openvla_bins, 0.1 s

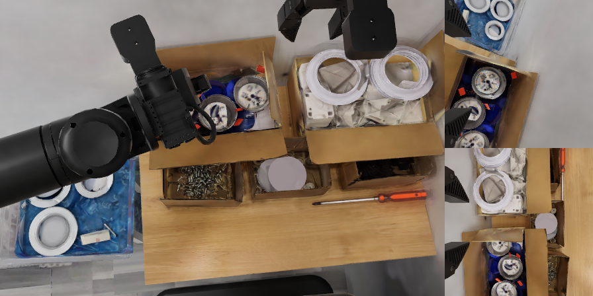R 139 -182 686, -1 19 98, -100 7 -2, 56. L -103 -81 774, -17 -5 98, 91 -40 13, 96. Camera 986, 0 -29 -96

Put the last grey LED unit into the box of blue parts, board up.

128 128 128 128 128 128 133 128 128 128 128 128 128 227
